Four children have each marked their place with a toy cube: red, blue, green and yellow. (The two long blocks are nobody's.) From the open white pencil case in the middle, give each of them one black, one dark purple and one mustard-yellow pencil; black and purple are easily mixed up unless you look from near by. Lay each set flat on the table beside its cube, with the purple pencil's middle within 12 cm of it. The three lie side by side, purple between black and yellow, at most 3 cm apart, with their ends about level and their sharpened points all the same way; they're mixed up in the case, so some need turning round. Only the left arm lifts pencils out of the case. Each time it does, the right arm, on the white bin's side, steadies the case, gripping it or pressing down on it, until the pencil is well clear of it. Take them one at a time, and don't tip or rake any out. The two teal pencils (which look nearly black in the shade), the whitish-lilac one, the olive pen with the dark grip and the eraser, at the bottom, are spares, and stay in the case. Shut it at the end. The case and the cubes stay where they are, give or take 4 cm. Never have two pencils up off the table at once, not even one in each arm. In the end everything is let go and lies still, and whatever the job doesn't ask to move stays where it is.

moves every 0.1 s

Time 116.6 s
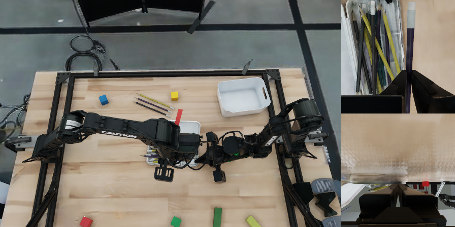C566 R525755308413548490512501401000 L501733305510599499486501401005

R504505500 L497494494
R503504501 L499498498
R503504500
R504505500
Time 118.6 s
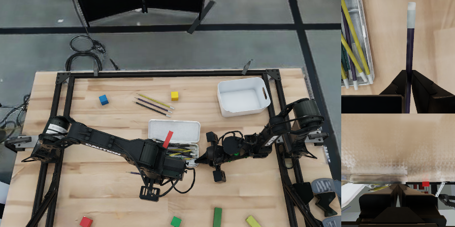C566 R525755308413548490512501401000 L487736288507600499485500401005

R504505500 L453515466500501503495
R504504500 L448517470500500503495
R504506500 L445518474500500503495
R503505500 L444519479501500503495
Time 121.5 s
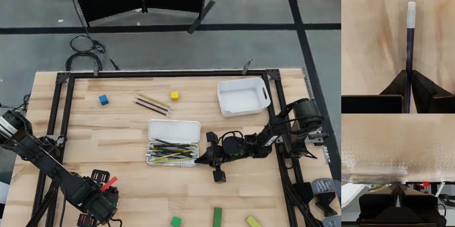C566 R525755308413548490512501401000 L437755272500600501484501401005

R503504501 L500507500
R503505500 L501505500
R504505500 L500503500
R503504500 L500502500
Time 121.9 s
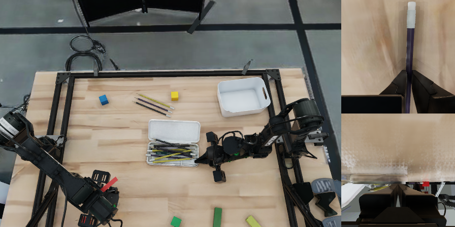C566 R525755308413548490512501401000 L437757272500600501484501401005

R503504500 L500503500
R503505500 L500503501
R504505501 L500502500500500501514
R503504500 L500501500500500501506
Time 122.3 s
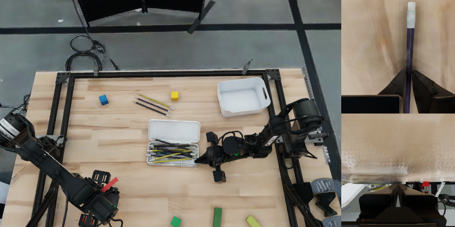C566 R525755308413548490512501401000 L437758272500600502484501401010

R504505500
R503504500
R504505500
R503505501
R503505500
R503504500 L500494500
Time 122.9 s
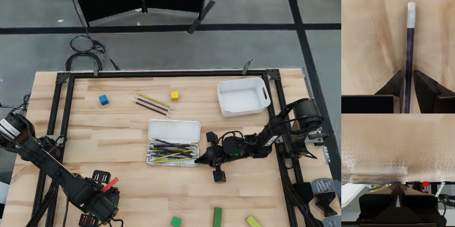C566 R525755308413548490512501401000 L437758272500600501484501401011

R504505500 L501487500
R504505500 L500484500
R503504500 L500490500
R503505501 L500497500
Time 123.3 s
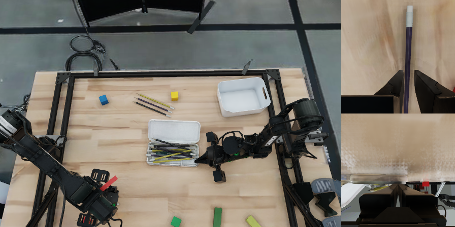C566 R525755308413548490512501401000 L437753272499600502484501401011

R504505500
R504505500
R504505500
R503504501
R504505500
R504505500
R504506500
R503504501
R503504500
R504505500
R503505500
R504505500 L504500500
R503504500 L514497499500498500500
R504505500 L528494499500497499500
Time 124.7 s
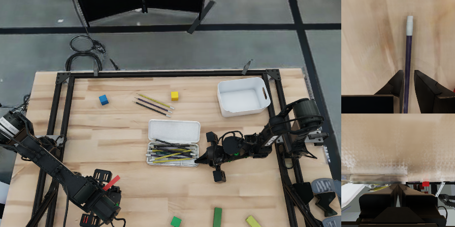C566 R525755308413548490512501401000 L439753272500600501485501401011

R503504500 L541492503500496499500
R503505501 L552490507500495499500
R504505500 L561490514500494498500
R504505500 L566491521500494498500
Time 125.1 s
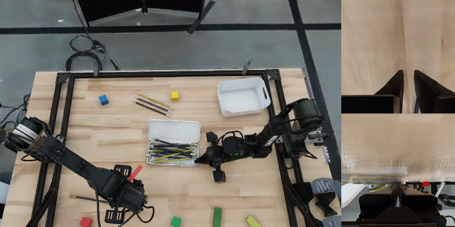C566 R525755308413548490512501401000 L462749276501600501493501400011

R503504501 L568492530500494498500
R504504500 L565494538500493499500
R503504500 L560496544500493499500
R503505500 L553497547500494498500
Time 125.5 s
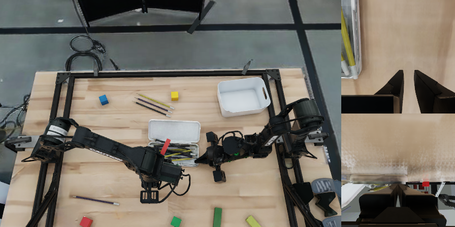C566 R525755308413548490512501401000 L484748290502600501502501400011

R503505500 L543500546500495498500
R504505500 L534500542501496499500
R503504501 L524501533501497499500
R503505500 L514500521
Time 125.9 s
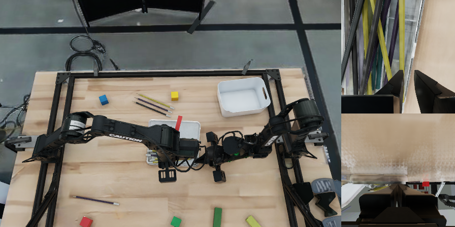C566 R525755308413548490512501401000 L498748308504600501509501400011

R504505500 L505500508
R504505500
R503505501
R503505501
R503504500
R504505500
R504505500
R503504501
R504505500
R503505500
R504505500
R503505501
R503505501
R503504500
R504504500 L500506500500499501500
